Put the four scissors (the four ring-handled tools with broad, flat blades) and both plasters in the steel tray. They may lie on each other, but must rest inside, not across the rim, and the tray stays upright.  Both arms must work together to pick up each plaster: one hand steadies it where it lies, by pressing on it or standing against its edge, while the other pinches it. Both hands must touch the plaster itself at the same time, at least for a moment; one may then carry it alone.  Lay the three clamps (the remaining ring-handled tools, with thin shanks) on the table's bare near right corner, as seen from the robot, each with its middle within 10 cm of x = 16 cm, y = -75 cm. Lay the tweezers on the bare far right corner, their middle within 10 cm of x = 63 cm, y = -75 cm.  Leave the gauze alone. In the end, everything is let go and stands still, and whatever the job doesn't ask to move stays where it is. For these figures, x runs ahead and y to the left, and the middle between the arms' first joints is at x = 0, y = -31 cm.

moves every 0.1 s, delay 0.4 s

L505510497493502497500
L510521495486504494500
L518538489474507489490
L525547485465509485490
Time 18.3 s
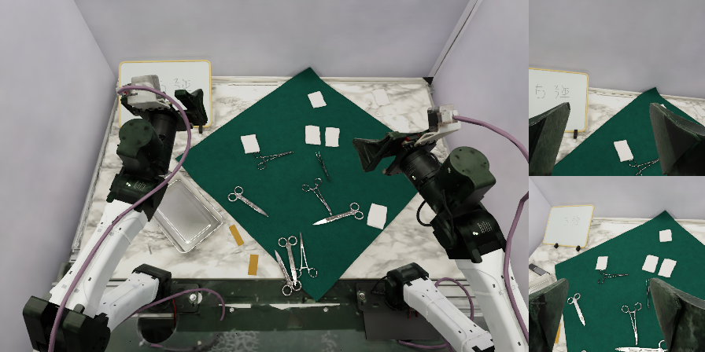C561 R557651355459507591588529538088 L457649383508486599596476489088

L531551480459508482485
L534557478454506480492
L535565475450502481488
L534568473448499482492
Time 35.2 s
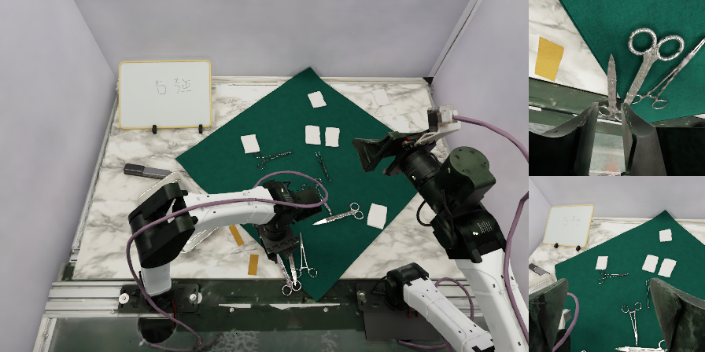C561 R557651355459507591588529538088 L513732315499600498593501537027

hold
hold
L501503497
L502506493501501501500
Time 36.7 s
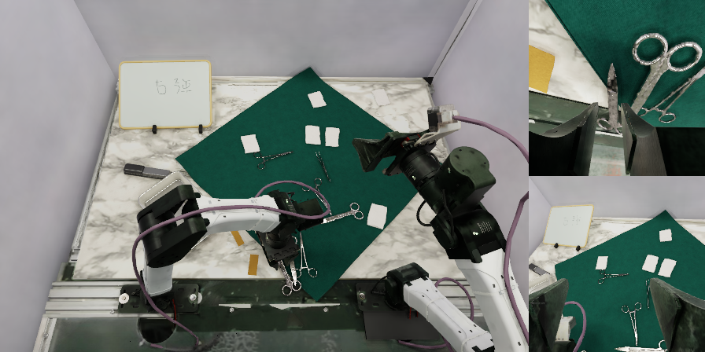C561 R557651355459507591588529538088 L513739312498600499594502535027

L502504502
L500504501
L500504501
L500504501
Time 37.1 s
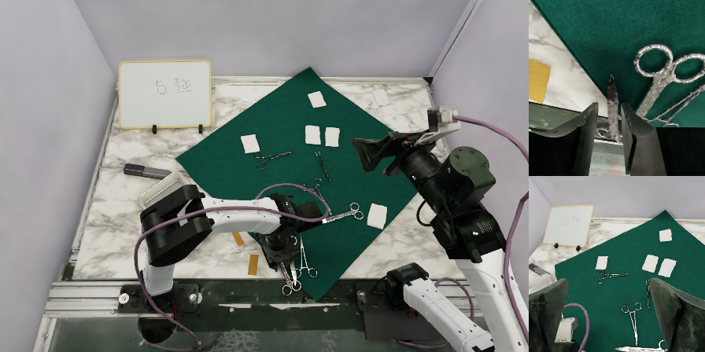C561 R557651355459507591588529538088 L513742312498600499594503535027

L500504501
L500504501
L500504501
L500504501500500500473
L500504501500500500473
L497504500499500501483
L493504499499500503489
L493504498499500503489
L493504498499500503489
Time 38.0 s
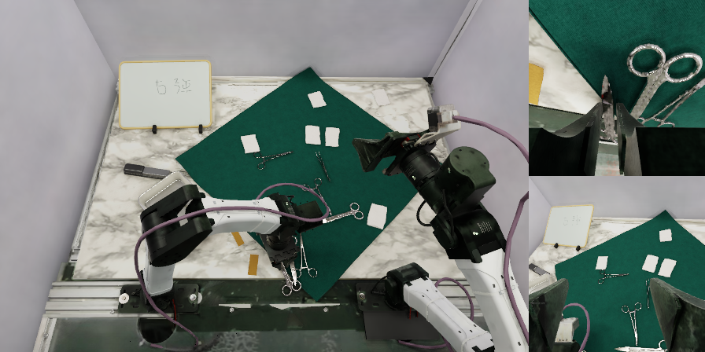C561 R557651355459507591588529538088 L515742313500600500594500535015

L495498499499500503490
L497492500499500503490
L497479500499500503490
L498466500
L497452500
L499439500
L500447500
L499456499500500497490
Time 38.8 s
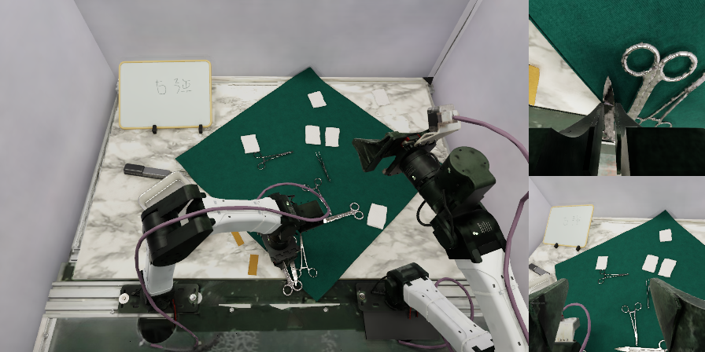C561 R557651355459507591588529538088 L515741313499600499593501535013

L498467499500500497490
L500472499500500496490
L503472501501500495490
L504472501501500494490
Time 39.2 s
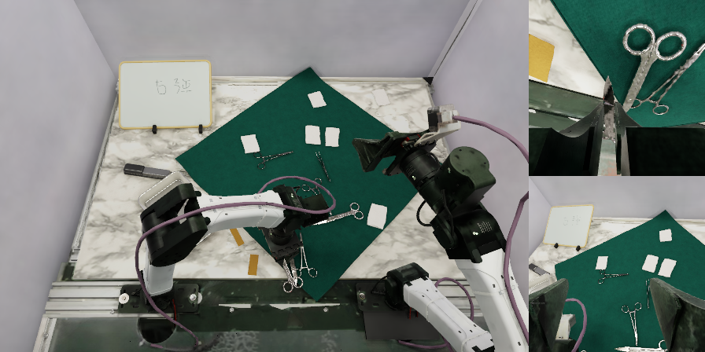C561 R557651355459507591588529538088 L515734313495600499593505536013

L505474501501500494490
L503482500501500496490
L501492499
L500501498
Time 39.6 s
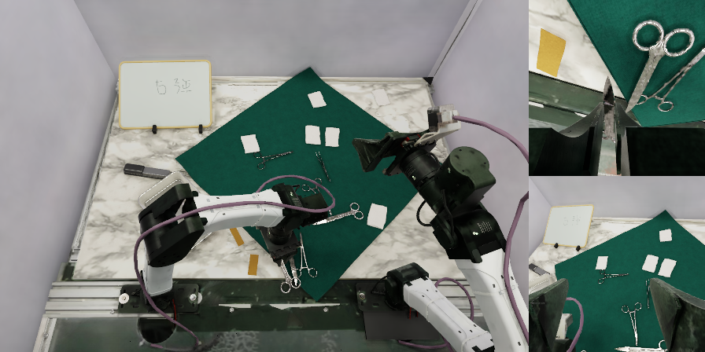C561 R557651355459507591588529538088 L513733313493600498593507535013

L500504499
L501504499
L502504500
L501504500
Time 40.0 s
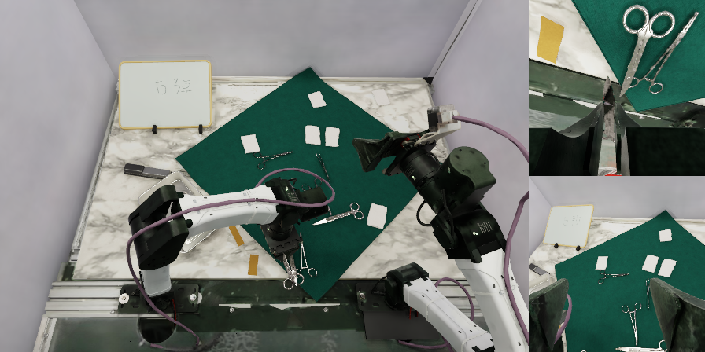C561 R557651355459507591588529538088 L514725313499600500593501536013

L501504500
L501503500
L501504500
L501503501
L501503501
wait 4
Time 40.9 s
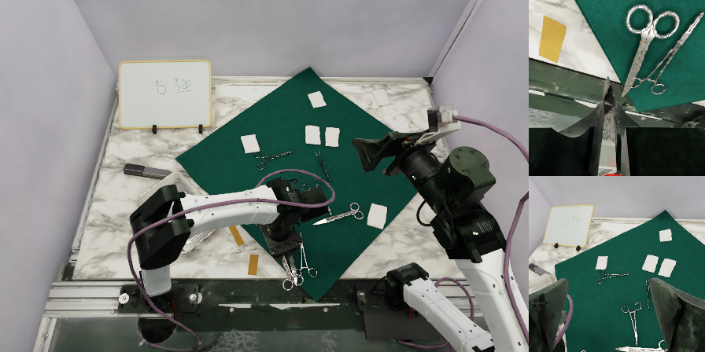C561 R557651355459507591588529538088 L514726313498600499593503536013

hold
hold
hold
L490498507500499500490
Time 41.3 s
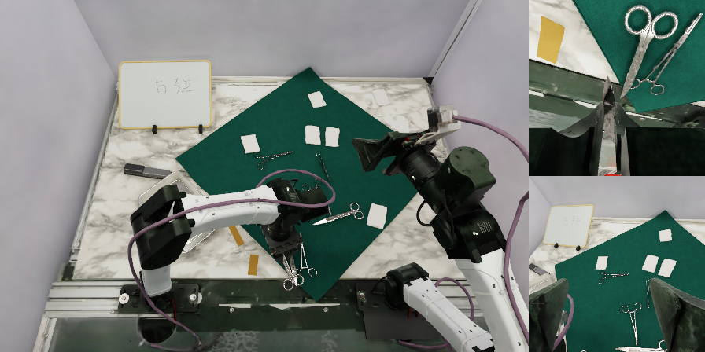C561 R557651355459507591588529538088 L514726313498600499593502536013

L481497513500497500490
L464496526500495500490
L448495534500494500490
L437491539501494499490
L435490539501496498490
L433492536501497499490
L432494533500498500490
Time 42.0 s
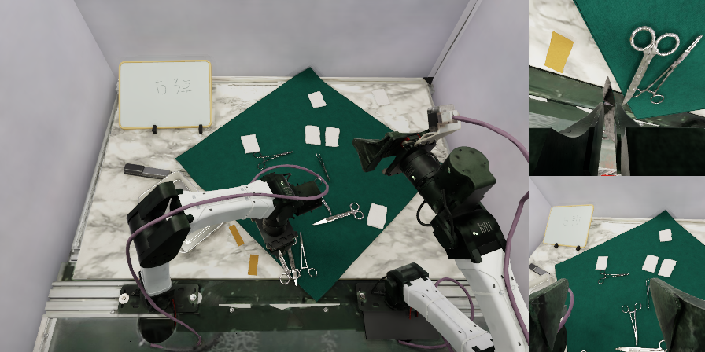C561 R557651355459507591588529538088 L510727318497600498591503541013

L429496528500498500490
L428497524499497500490
L425497517499497500490
L425498513499496500490
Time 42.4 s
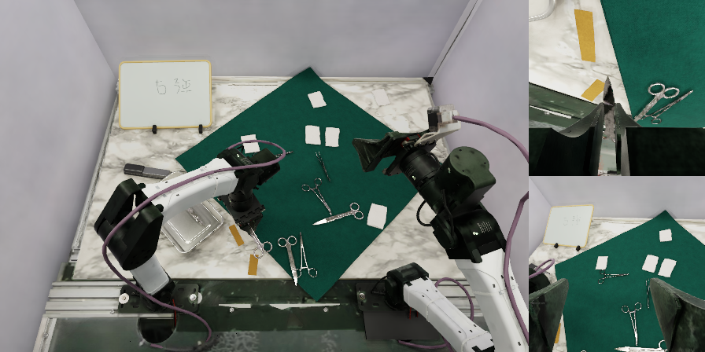C561 R557651355459507591588529538088 L490724334499600499585501552013

L424498505499497501490
L424499500499497501490
L434505496499499500490
L444513494498501500490
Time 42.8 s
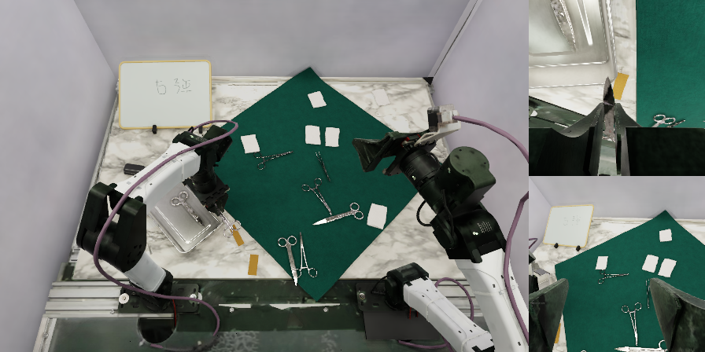C561 R557651355459507591588529538088 L468724346499600500578501562013

L466526493499504500490
L482536494499506500490
L494540496500506500490
L498540498500505500490
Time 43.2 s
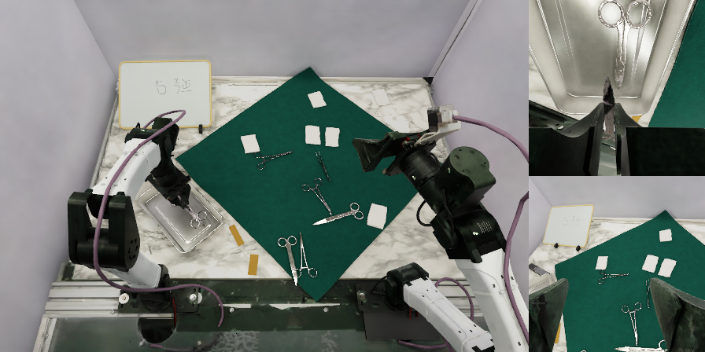C561 R557651355459507591588529538088 L445724349499600499570501571013

L499532501502503500490
L499526502502503500490
L499517502
L499511500
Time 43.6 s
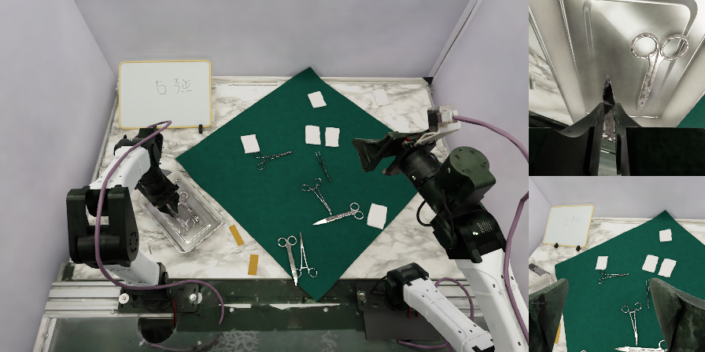C561 R557651355459507591588529538088 L438733347499600496572503570013

L500506498500502500514
L500505495499502500510
L500505493499501500509
L500504493
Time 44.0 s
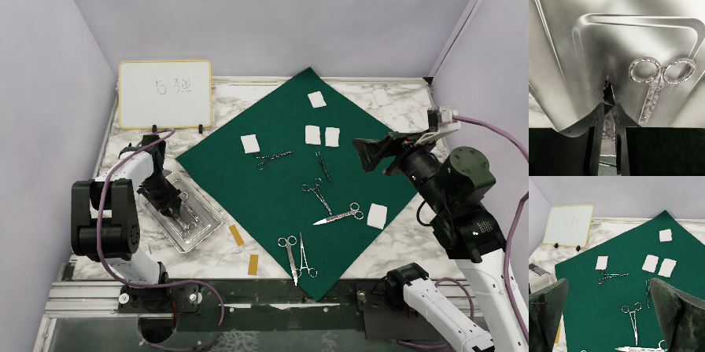C561 R557651355459507591588529538088 L438740348499600498572502569013

L500502495
hold
hold
hold
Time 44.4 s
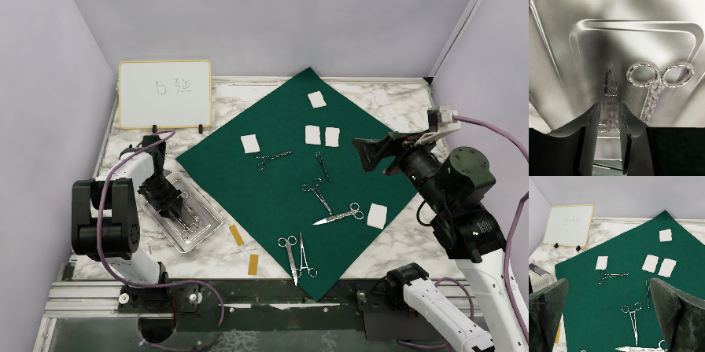C561 R557651355459507591588529538088 L438741348499600498573502568022

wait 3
L500478501
L500457501
L509452499501502500506
L519454497501504500506
L540473483498508500500
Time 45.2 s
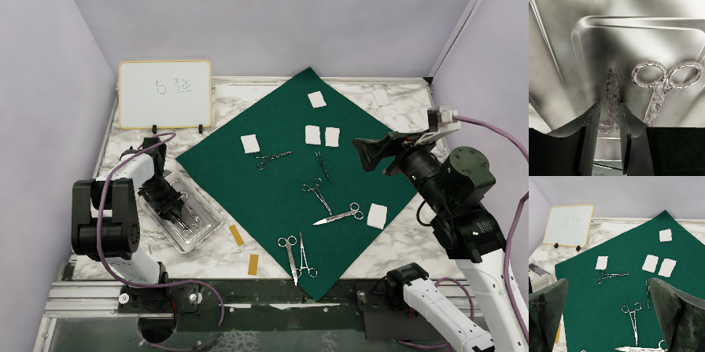C561 R557651355459507591588529538088 L438741347499600497573503568022

L558486473495511500500
L568491471496511500500
L570494471497509500500
L568496471497507500500
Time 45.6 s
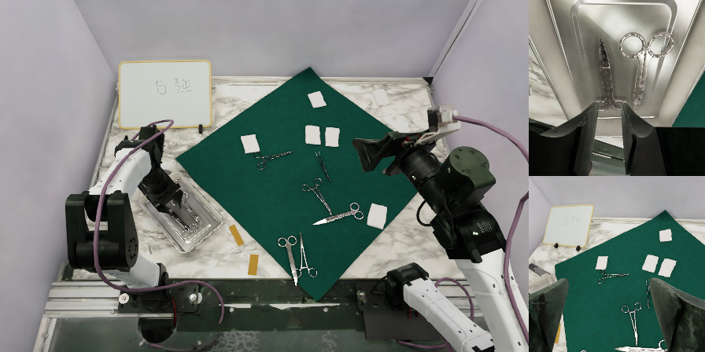C561 R557651355459507591588529538088 L441730348499600502576499566027

L568497472498506501500
L568497474498506501500
L570497478498506501500
L572497481499506501500
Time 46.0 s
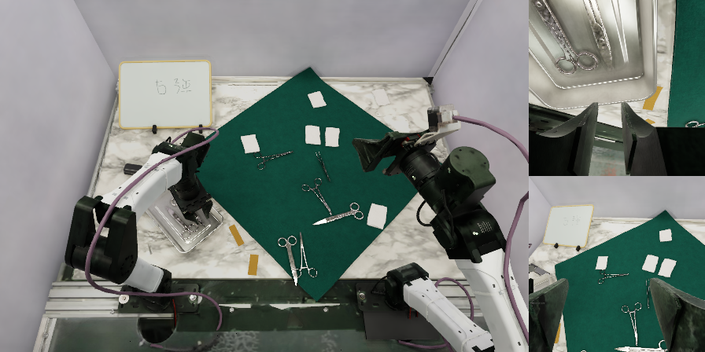C561 R557651355459507591588529538088 L462727340500600501587500549027

L572497481499506501500
L572497479499507501500
L571498478499507501500
L567499478499507502500
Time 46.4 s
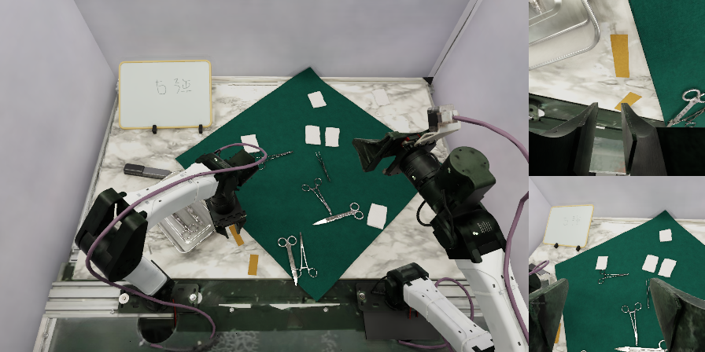C561 R557651355459507591588529538088 L484727330500600500594500535027

L564500479499506502500
L545506485499504503500
L527513490499502503500
L508518495499499504500
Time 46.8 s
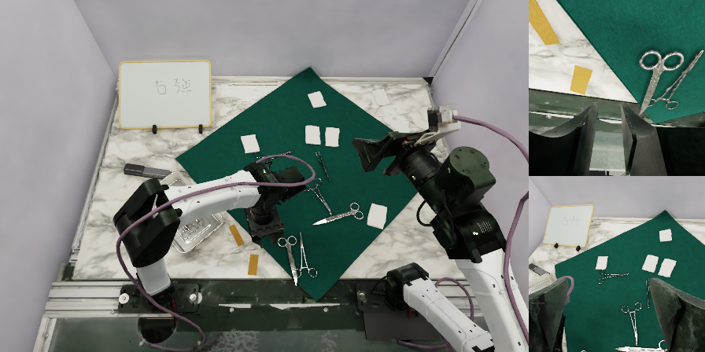C561 R557651355459507591588529538088 L507727323501600500598499522027

L504518499499498503500
L503515501
L502513500
L500511499499498503500
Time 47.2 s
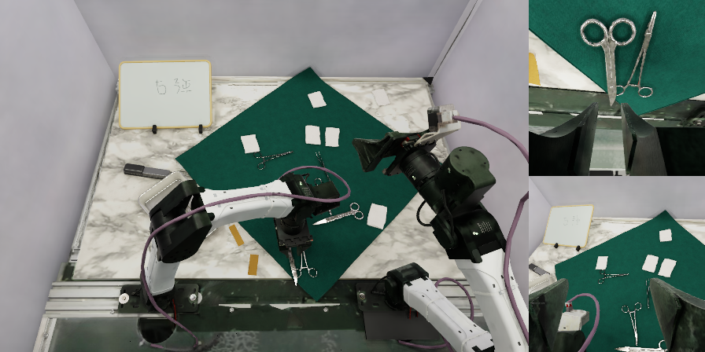C561 R557651355459507591588529538088 L521729317500600499599500514027

L499510499499498503500
L499510499499498503500
L499510499499498503500
L499508499499499503500
